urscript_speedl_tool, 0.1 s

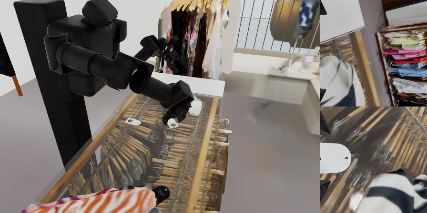R 66 745 1030, -14 86 48, 96 0 29, 70. L 158 612 1407, 62 56 -55, -65 -1 -76, 103. Camera 759, 0 53 85, 100 0 0

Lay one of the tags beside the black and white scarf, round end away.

speedl(in_tool([-0.007, 0.004, 0.017, -0.01, 0.04, 0.04]), a=5) # right
rq_move(83) # right
speedl(in_tool([0.000, 0.000, 0.000, 0.00, 0.00, 0.00]), a=5) # left
rq_move(0) # left
